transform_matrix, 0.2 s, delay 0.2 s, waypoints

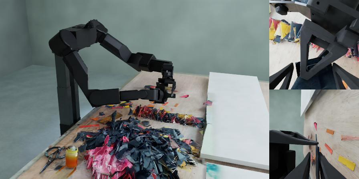R 550 56 108, 27 91 -30, 6 -33 -94, 16. L 540 55 115, 11 -66 -74, -98 -18 1, 74. Camera 980 -1734 812, -32 88 -34, 94 34 0
right matrix: 0.961 0.063 0.271 0.550 -0.236 -0.333 0.913 0.056 0.147 -0.941 -0.305 0.108; gripper: 0.016
left matrix: 0.138 -0.984 0.109 0.540 -0.732 -0.176 -0.658 0.055 0.667 0.011 -0.745 0.115; gripper: 0.074

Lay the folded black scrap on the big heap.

right matrix: 0.961 0.065 0.270 0.551 -0.235 -0.332 0.914 0.054 0.149 -0.941 -0.304 0.104; gripper: 0.000
left matrix: 0.148 -0.982 0.119 0.540 -0.731 -0.189 -0.656 0.055 0.667 0.010 -0.745 0.116; gripper: 0.040
